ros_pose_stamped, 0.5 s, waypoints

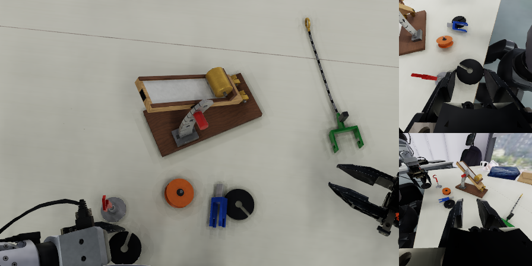R 229 -194 112, 39 91 -17, 92 -39 0, 24. L 108 98 40, 29 -69 -67, -94 -33 -7, 49. Camera 59 -22 681, 35 4 -94, 12 -99 0
right_pose: {position: {x: 0.2294, y: -0.1936, z: 0.1117}, orientation: {x: -0.639, y: -0.422, z: -0.536, w: 0.355}}
right_gripper: {position: 0.0244}
left_pose: {position: {x: 0.1078, y: 0.0979, z: 0.0399}, orientation: {x: 0.735, y: -0.541, z: 0.351, w: 0.209}}
left_gripper: {position: 0.0488}

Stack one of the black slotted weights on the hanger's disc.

right_gripper: {position: 0.0253}
left_pose: {position: {x: 0.1266, y: 0.1365, z: 0.0304}, orientation: {x: 0.717, y: -0.529, z: 0.370, w: 0.263}}
left_gripper: {position: 0.0381}
